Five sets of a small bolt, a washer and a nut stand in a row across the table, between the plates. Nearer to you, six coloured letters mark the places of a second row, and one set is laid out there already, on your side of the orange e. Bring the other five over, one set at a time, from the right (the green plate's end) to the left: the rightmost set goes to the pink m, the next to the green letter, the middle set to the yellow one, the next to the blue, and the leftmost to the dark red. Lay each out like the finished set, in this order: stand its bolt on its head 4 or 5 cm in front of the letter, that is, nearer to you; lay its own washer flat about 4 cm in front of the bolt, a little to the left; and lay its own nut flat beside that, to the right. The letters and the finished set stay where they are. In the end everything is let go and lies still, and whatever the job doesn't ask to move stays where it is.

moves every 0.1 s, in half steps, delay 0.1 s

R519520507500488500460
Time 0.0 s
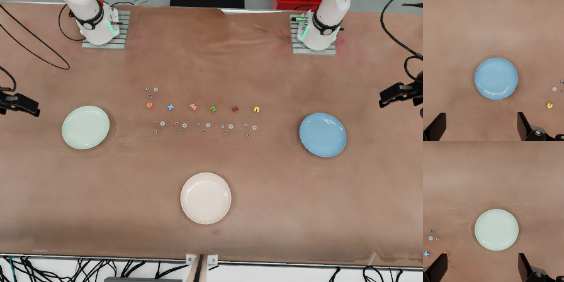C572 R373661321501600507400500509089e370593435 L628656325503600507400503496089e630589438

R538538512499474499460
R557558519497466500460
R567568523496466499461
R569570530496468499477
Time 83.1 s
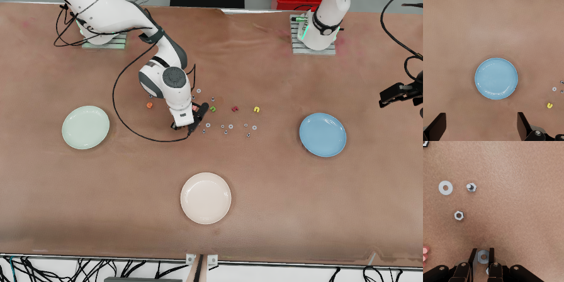C572 R474752351499600500450499414019e402617415 L628656325503600507400503496089e630589438

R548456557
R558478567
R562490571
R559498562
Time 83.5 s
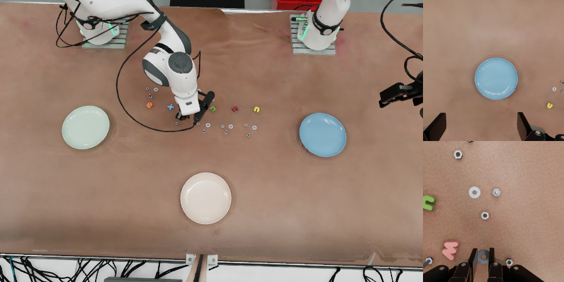C572 R481745360499600500451499413019e403612420 L628656325503600507400503496089e630589438

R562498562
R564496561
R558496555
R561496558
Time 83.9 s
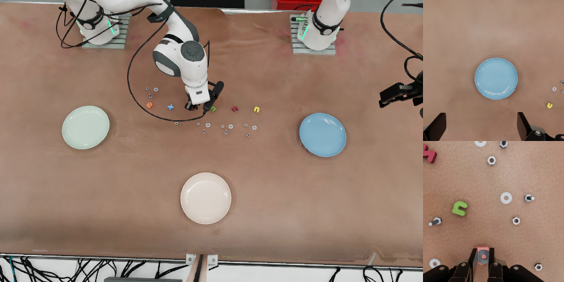C572 R489745370499600500451500413019e406612423 L628656325503600507400503496089e630589438

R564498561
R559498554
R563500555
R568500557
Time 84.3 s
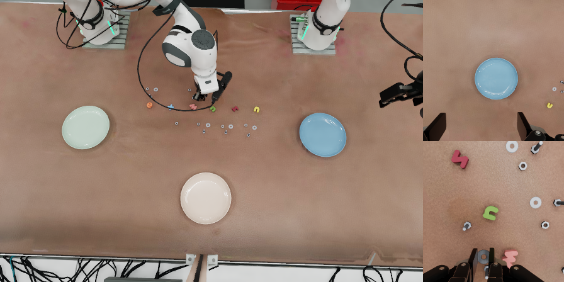C572 R497745380499600501451500413019e409612426 L628656325503600507400503496089e630589438

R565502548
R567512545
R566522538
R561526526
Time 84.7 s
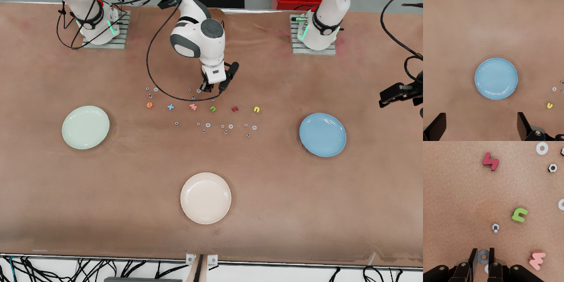C572 R503745389499600501450500413019e412612428 L628656325503600507400503496089e630589438

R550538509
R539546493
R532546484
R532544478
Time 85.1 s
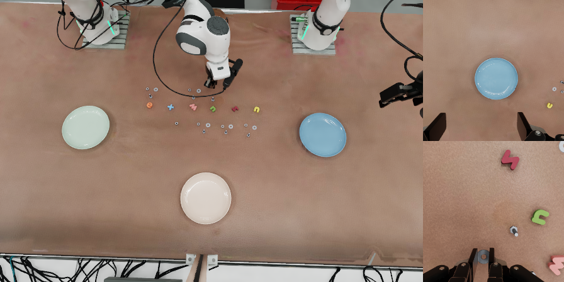C572 R506748394498600502450501413019e415614428 L628656325503600507400503496089e630589438

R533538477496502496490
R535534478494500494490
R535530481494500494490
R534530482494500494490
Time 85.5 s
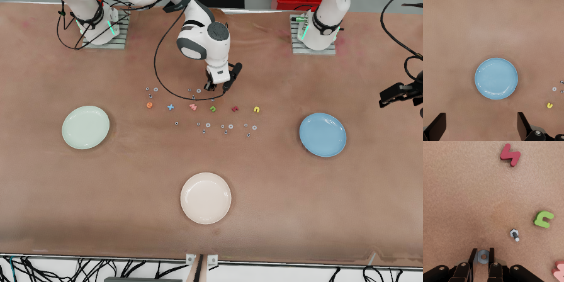C572 R506753394498600502450501413019e416617427 L628656325503600507400503496089e630589438

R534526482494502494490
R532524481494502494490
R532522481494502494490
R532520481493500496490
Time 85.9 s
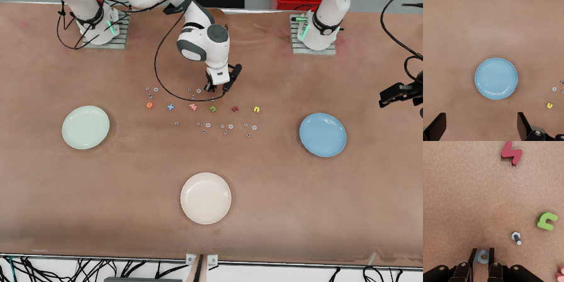C572 R506755394499600502450501413019e417618426 L628656325503600507400503496089e630589438

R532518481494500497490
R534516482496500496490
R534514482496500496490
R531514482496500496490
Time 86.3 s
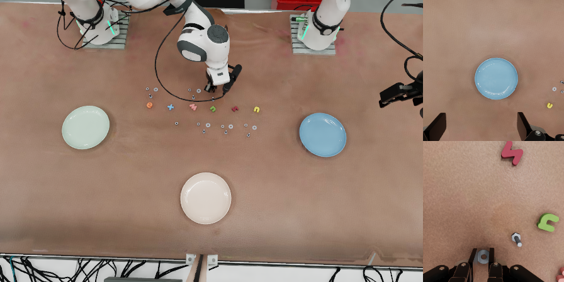C572 R506755394499600502450501413019e418619426 L628656325503600507400503496089e630589438

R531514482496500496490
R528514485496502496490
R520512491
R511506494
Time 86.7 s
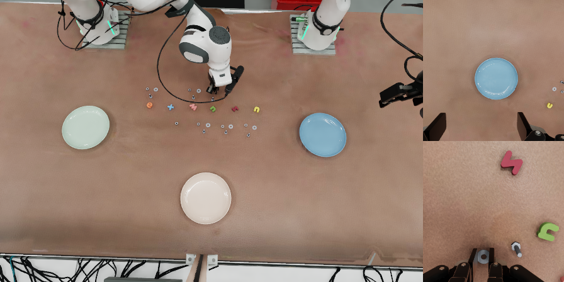C572 R509757392500600500450500413019e419621426 L628656325503600507400503496089e630589438

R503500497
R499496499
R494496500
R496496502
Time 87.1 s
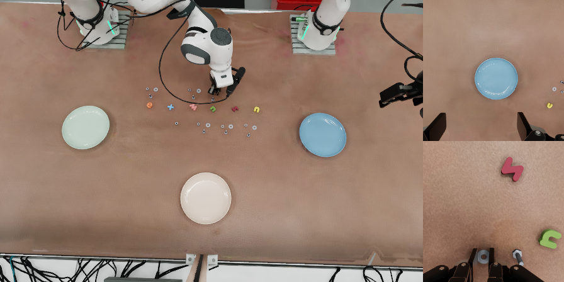C572 R511757391501600500450500414019e420622426 L628656325503600507400503496089e630589438

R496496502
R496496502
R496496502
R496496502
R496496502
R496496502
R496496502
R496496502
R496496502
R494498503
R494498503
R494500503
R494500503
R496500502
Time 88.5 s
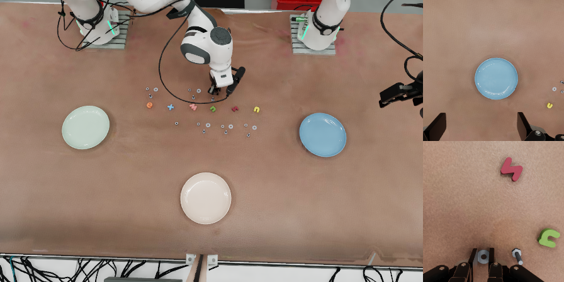C572 R510757392500600500450500414019e420621426 L628656325503600507400503496089e630589438

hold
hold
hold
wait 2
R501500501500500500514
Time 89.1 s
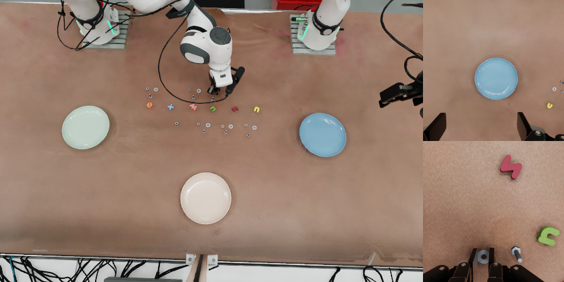C572 R510757391500600500449500414019e420621426 L628656325503600507400503496089e630589438

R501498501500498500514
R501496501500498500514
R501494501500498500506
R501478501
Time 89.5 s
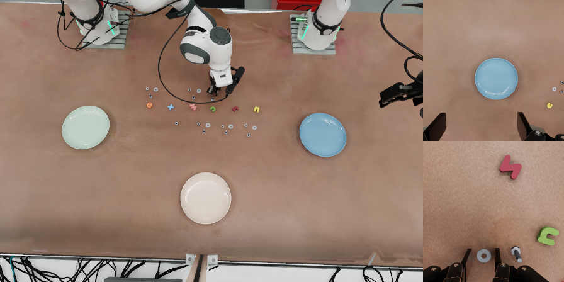C572 R510757391500600500449500414033e419621426 L628656325503600507400503496089e630589438

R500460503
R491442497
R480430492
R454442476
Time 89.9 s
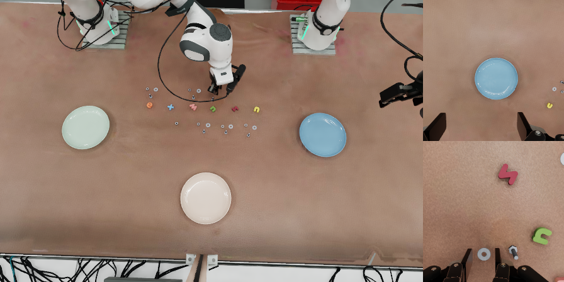C572 R510751390501600498449499414033e417618427 L628656325503600507400503496089e630589438

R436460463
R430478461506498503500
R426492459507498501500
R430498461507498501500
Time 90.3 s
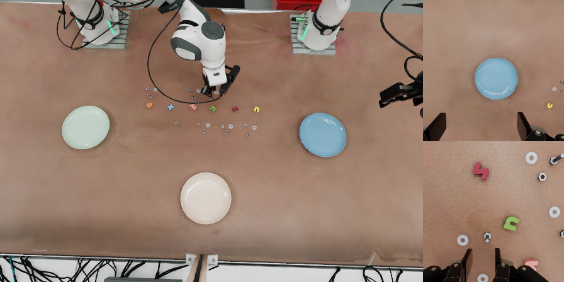C572 R502746383500600497449497414033e412613427 L628656325503600507400503496089e630589438

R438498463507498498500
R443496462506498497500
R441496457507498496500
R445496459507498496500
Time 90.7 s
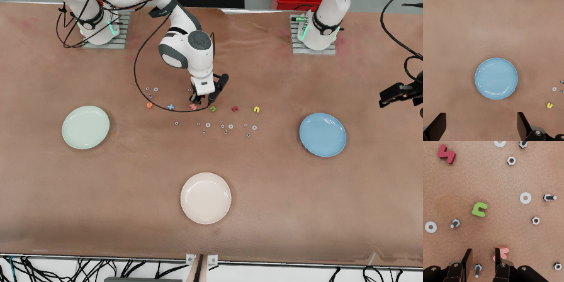C572 R491746374499600497449497414033e407611425 L628656325503600507400503496089e630589438

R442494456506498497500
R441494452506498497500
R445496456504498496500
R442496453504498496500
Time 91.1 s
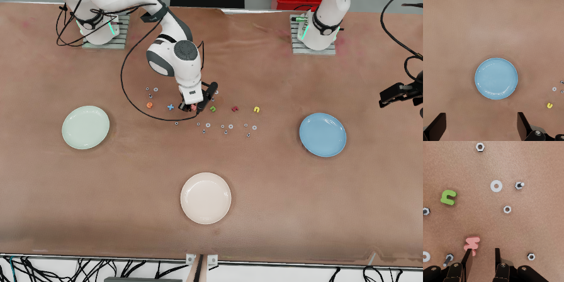C572 R479746365498600498449497414033e402610422 L628656325503600507400503496089e630589438

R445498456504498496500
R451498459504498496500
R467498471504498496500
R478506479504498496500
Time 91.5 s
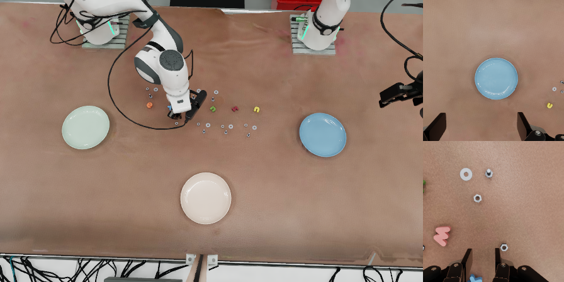C572 R470746358498600498449497414033e398609421 L628656325503600507400503496089e630589438

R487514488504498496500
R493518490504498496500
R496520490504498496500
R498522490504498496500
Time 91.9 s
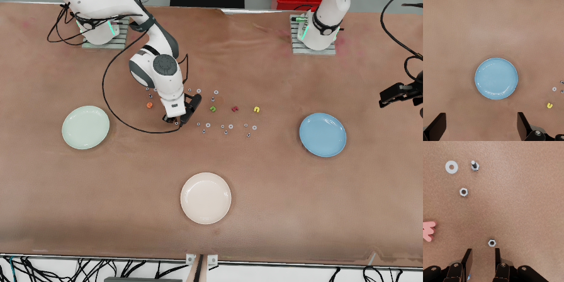C572 R466747355498600498449497414033e397609420 L628656325503600507400503496089e630589438

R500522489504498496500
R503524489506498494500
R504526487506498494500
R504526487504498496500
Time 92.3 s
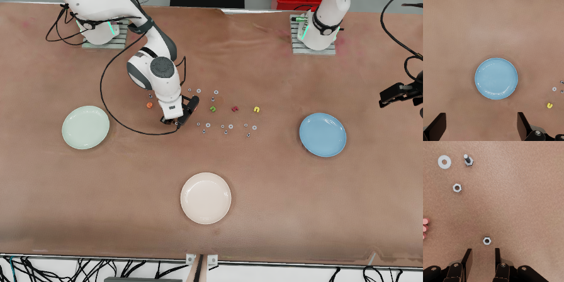C572 R464749354498600498449497414033e397610419 L628656325503600507400503496089e630589438

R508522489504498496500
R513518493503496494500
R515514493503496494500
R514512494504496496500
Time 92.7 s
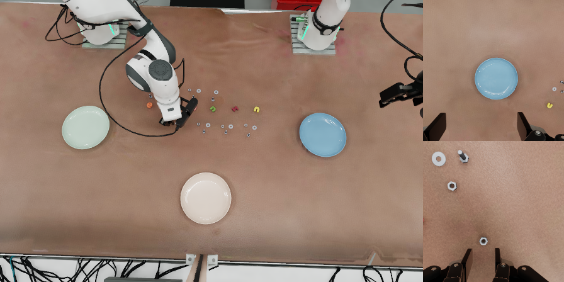C572 R463750354498600498449498414033e396610418 L628656325503600507400503496089e630589438

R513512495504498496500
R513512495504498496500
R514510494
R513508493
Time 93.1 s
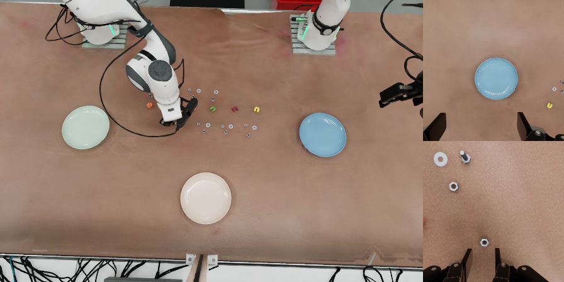C572 R464751354500600499450499413033e397611418 L628656325503600507400503496089e630589438

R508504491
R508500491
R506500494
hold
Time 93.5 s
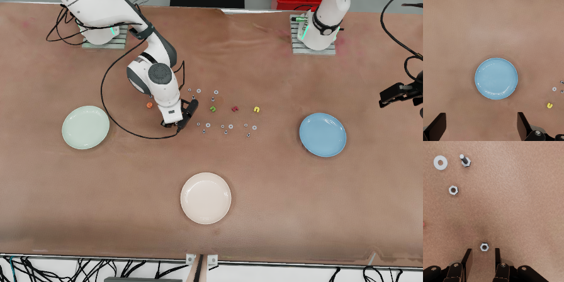C572 R465752353501600500450500413033e397612417 L628656325503600507400503496089e630589438

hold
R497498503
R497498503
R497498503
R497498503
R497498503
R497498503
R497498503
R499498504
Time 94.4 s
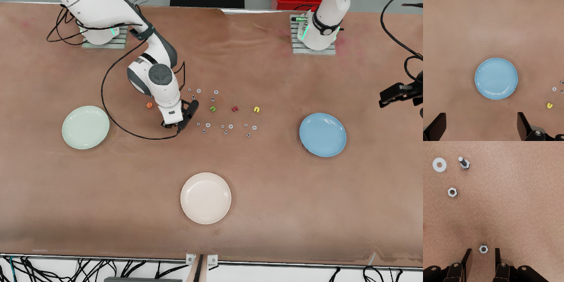C572 R465752353501600500450500414033e397612417 L628656325503600507400503496089e630589438

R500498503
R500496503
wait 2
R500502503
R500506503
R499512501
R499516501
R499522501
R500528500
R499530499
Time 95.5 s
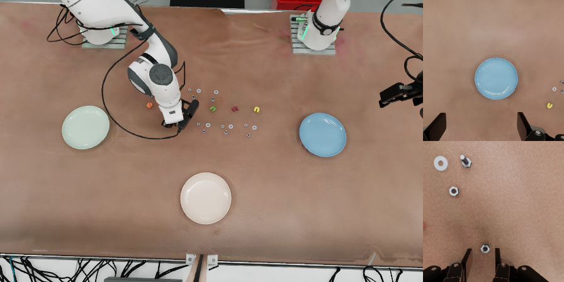C572 R465753353500600501450501413033e397613417 L628656325503600507400503496089e630589438

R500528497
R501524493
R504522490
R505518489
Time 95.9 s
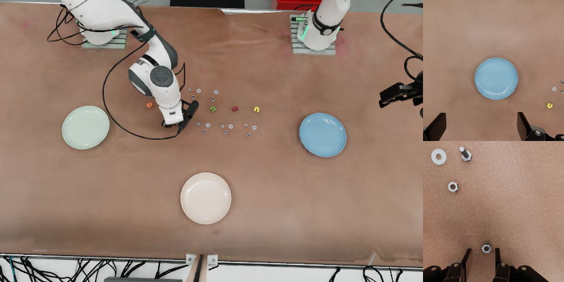C572 R464755355499600502450501413033e398614416 L628656325503600507400503496089e630589438

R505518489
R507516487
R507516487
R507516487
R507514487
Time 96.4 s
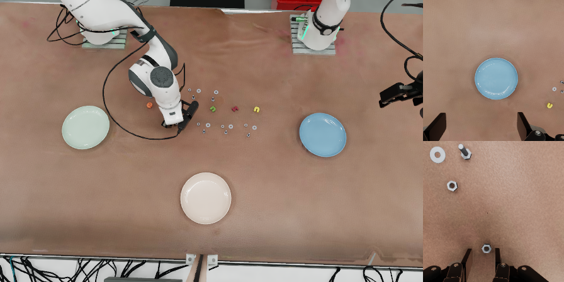C572 R464756354500600502450501413033e398614415 L628656325503600507400503496089e630589438

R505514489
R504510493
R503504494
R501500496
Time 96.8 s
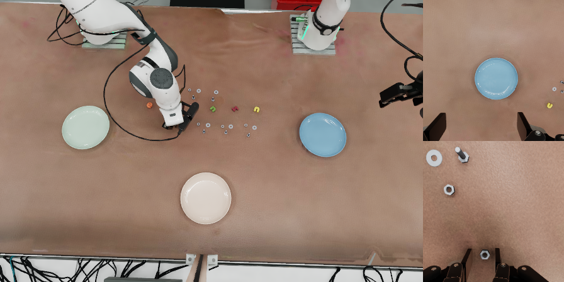C572 R465758353501600501450501413033e399615415 L628656325503600507400503496089e630589438

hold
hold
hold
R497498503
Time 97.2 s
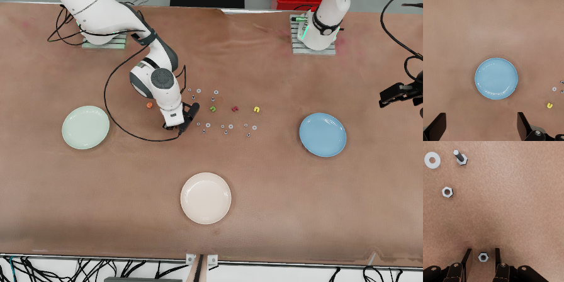C572 R465758353501600500450500413033e399615415 L628656325503600507400503496089e630589438

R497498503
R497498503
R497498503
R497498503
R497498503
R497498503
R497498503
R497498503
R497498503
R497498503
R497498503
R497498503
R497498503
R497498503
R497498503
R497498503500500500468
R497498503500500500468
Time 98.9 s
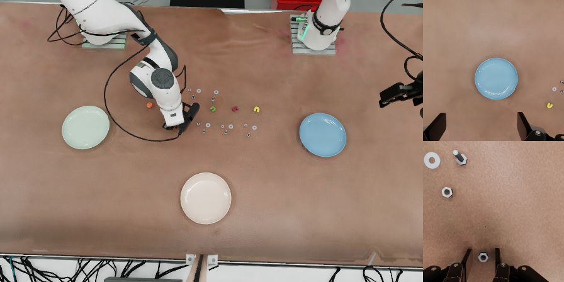C572 R465758353501600500450500414031e399615415 L628656325503600507400503496089e630589438

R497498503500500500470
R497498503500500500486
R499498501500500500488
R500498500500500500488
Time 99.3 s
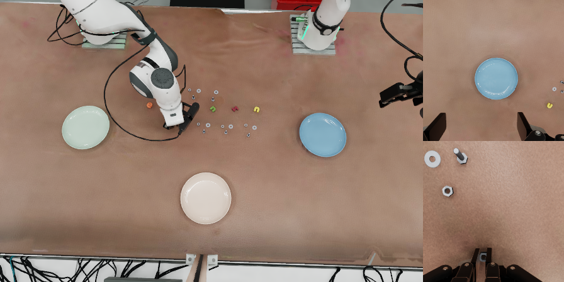C572 R465758353500600500450500413013e399615415 L628656325503600507400503496089e630589438

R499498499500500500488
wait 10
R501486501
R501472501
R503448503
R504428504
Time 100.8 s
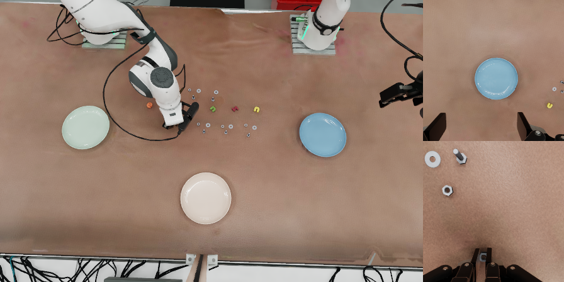C572 R465755353500600500450500413013e398613416 L628656325503600507400503496089e630589438

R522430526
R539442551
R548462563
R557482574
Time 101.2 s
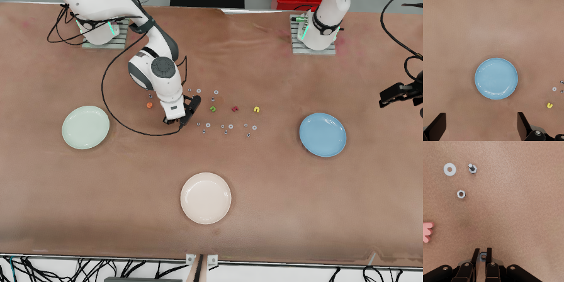C572 R468745356499600498451498413013e397609420 L628656325503600507400503496089e630589438

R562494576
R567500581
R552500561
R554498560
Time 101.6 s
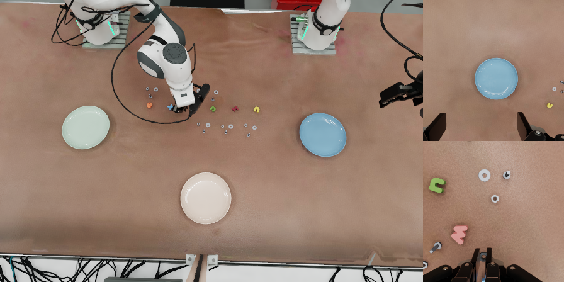C572 R476745366499600499451499413013e399608423 L628656325503600507400503496089e630589438

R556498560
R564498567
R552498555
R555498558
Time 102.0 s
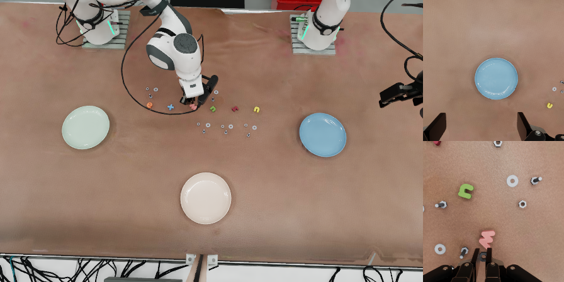C572 R485745376500600499451499413013e403608426 L628656325503600507400503496089e630589438

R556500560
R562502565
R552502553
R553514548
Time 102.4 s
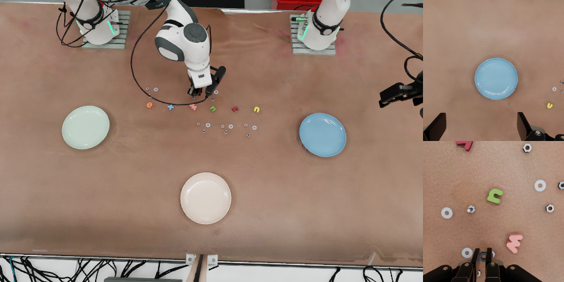C572 R491744384500600500450500413013e406608428 L628656325503600507400503496089e630589438

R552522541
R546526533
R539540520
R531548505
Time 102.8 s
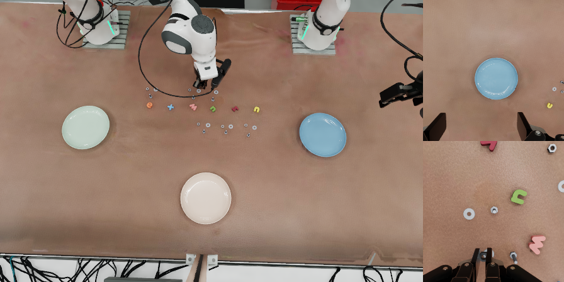C572 R496746393499600500450499413013e409608430 L628656325503600507400503496089e630589438

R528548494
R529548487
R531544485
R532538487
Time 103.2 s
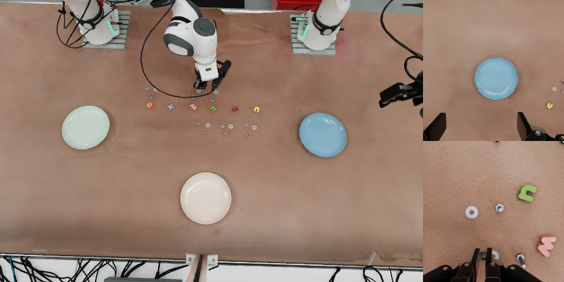C572 R495751394498600501450500413013e410610429 L628656325503600507400503496089e630589438

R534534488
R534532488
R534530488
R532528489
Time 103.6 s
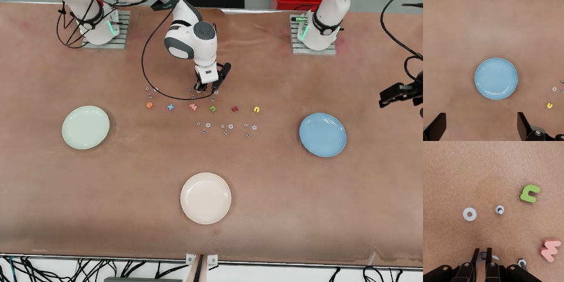C572 R495753394498600501450500413013e411612428 L628656325503600507400503496089e630589438

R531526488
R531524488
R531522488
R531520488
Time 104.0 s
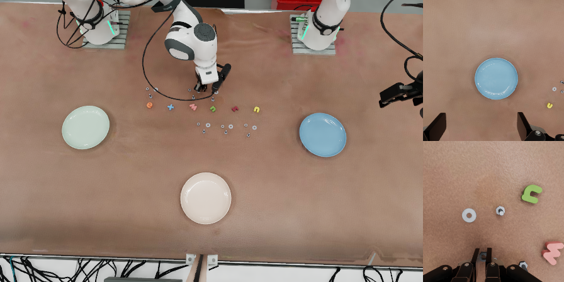C572 R495755394498600501450500413013e412613427 L628656325503600507400503496089e630589438

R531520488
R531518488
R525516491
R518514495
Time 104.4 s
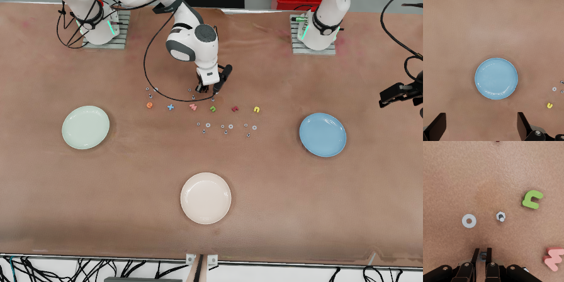C572 R498756393500600500450500413013e413614427 L628656325503600507400503496089e630589438

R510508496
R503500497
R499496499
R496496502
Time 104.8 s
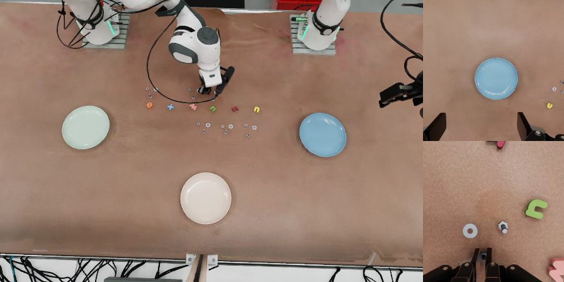C572 R500757392500600500450500414013e415616426 L628656325503600507400503496089e630589438

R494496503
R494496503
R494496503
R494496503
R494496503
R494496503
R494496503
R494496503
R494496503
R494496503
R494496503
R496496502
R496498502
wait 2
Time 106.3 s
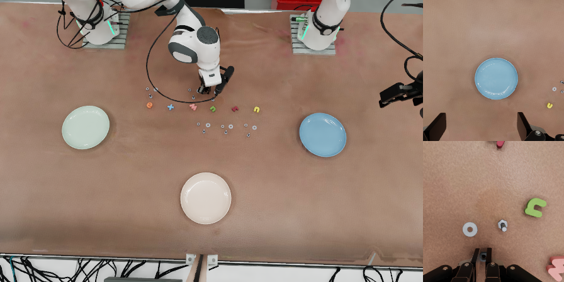C572 R499757392500600500450500413013e414616426 L628656325503600507400503496089e630589438

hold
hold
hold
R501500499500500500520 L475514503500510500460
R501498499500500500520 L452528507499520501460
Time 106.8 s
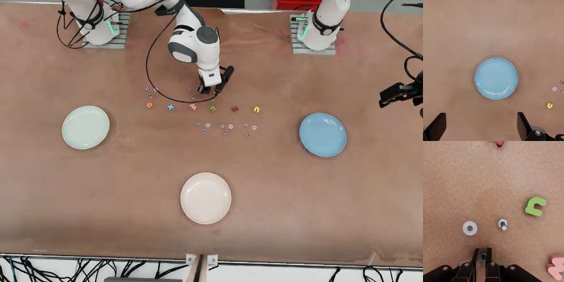C572 R499757392500600500450500413013e414615426 L628656325503600507400503497088e630589438

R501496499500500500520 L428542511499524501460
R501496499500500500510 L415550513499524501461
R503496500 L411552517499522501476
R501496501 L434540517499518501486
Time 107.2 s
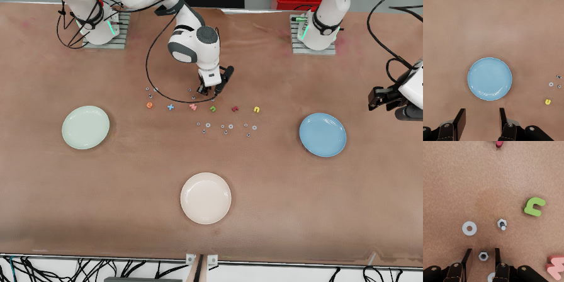C572 R499757392500600500450500413032e414615426 L616662326503600507400502508032e628589439

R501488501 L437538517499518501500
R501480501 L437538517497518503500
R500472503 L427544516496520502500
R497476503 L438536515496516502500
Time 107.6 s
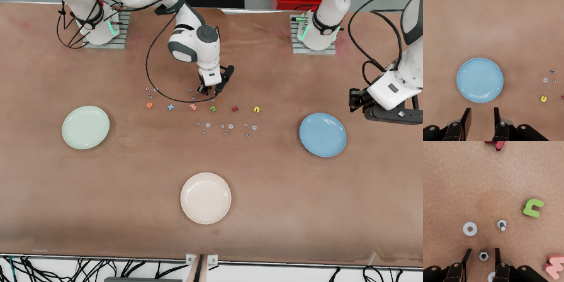C572 R500755392501600499450500413032e414614427 L606668327503600506401502517032e627589439

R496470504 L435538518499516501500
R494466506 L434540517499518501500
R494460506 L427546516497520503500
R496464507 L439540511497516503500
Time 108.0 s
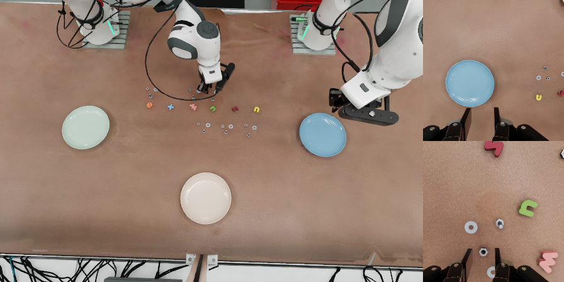C572 R500751391500600498450499413032e412613428 L597673329503600506403502524032e625589439

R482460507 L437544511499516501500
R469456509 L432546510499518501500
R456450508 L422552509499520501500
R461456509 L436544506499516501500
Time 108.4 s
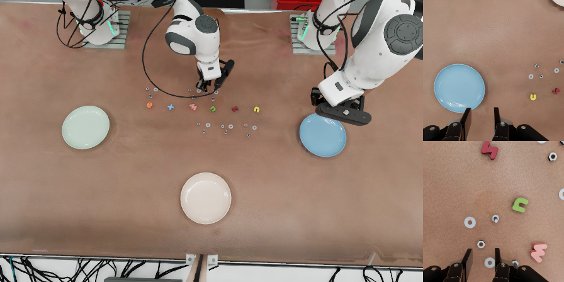C572 R497744390500600497449498414032e409608430 L586679331503600505405501533032e623589439

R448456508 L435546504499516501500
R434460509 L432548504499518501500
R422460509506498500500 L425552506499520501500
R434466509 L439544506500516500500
